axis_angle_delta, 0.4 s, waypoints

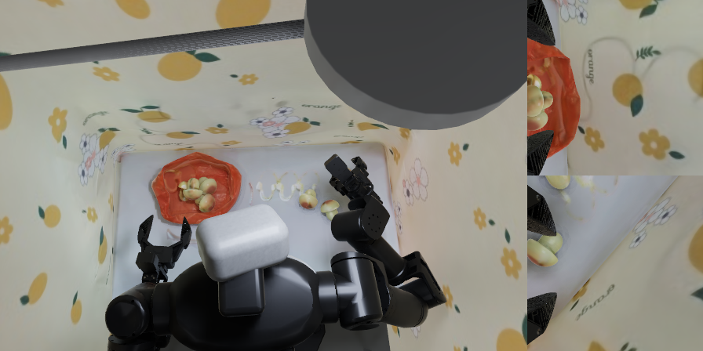R 391 -322 187, 62 -1 -79, 50 -76 40, 66. L 269 236 232, 96 -12 -26, -13 -99 -1, 92. Camera 6 -47 1377, 30 -1 -95, -7 -100 -1

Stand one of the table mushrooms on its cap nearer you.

right position: 0.9 0.9 -6.8; rotation: -0.72 0.54 0.44 26.7; gripper: 6.6
